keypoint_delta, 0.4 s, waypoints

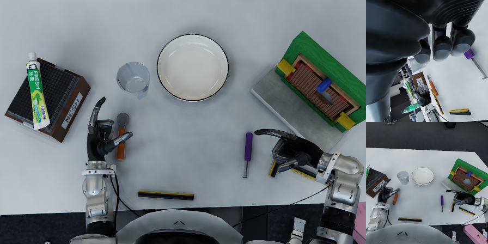R 180 817 141, -94 -26 -24, 34 -48 -81, 84, tips -5 -42 139, -7 -148 131, 13 -74 87, 27 -78 83, 40 -81 75. L -145 857 231, 79 -26 56, -57 5 82, 85, tips -15 44 135, -17 151 126, 5 79 82, 19 82 79, 34 82 75. Camera 947, 0 97 25, 100 0 0

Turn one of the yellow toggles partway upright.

R514471485525599550446569556
